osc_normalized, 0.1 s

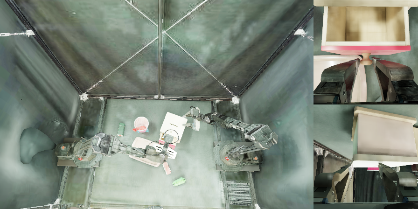R 208 -168 120, 8 83 -56, -99 11 1, 51. L 39 -51 59, 47 -17 -87, -34 -94 0, 21. Camera -221 -1 1237, 44 1 -90, 3 -100 0

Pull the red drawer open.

[0.000, 0.000, 0.000, 0.000, 0.000, 0.000, -1.00, -0.010, 0.007, 0.003, 0.000, 0.000, 0.000, 0.59]
